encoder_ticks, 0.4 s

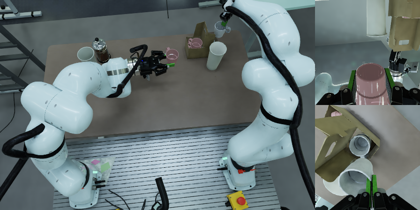R joints -1 20 -2 -80 6 95 -41, 644 -400 223, -7 9 -99, 65 -75 -11, 4. L joints -48 17 16 -123 -122 110 -33, 479 -107 177, 8 -100 0, 100 8 0, 51. Camera -171 10 1131, 40 -2 -92, -10 -99 -2
2042,2272,2029,1134,2114,3130,1587,4,1505,2240,2225,643,664,3305,1673,51

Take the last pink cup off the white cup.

2050,2270,2027,1101,2118,3170,1642,0,1505,2240,2225,643,664,3305,1673,10
